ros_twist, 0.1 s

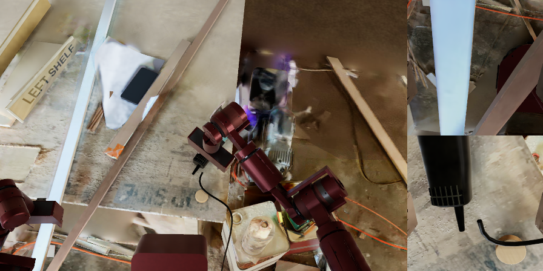R 538 -71 111, 21 0 -98, -62 -77 -13, 73. L 330 420 81, -2 1 -100, 2 -100 -1, 74. Camera 48 -46 1180, 47 0 -88, 1 -100 1

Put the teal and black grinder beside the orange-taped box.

right_twist: {linear: {x: 0.223, y: -0.092, z: 0.019}, angular: {x: -0.14, y: -0.89, z: 0.15}}
right_gripper: {position: 0.074}
left_twist: {linear: {x: 0.000, y: 0.000, z: 0.000}, angular: {x: 0.00, y: 0.00, z: 0.00}}
left_gripper: {position: 0.074}
